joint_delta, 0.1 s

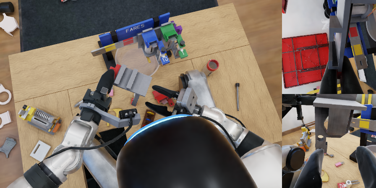R joints 2 -29 24 -18 28 -11 18, 221 -45 360, 71 70 -8, 69 -71 -15, 42. L joints -61 81 -69 -37 22 22 4, 302 40 426, 72 -66 -23, -12 21 -97, 4. Camera 118 34 942, 21 -9 -97, -38 -92 0

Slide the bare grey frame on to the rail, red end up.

R507515524502492487510501 L492496511495502498509496
